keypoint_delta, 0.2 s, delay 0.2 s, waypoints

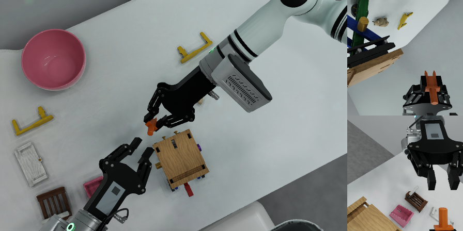R -36 745 170, -71 52 -48, -71 -49 51, 17. L -56 705 110, 53 14 84, -70 -49 52, 21. Camera 949, 0 97 23, 100 0 0

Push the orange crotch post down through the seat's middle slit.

R498499500487490508511507491 L500501500502501497496497502
